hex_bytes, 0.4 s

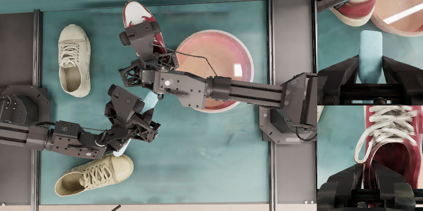R -39 684 146, -23 90 38, 92 8 37, 11. L -32 682 17, 48 75 45, 84 -26 -47, 30. Camera 854, 0 100 3, 100 0 0

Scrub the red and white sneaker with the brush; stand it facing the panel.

74077F9E67487E29B8FFF6518BE9C192497E7D5FFF
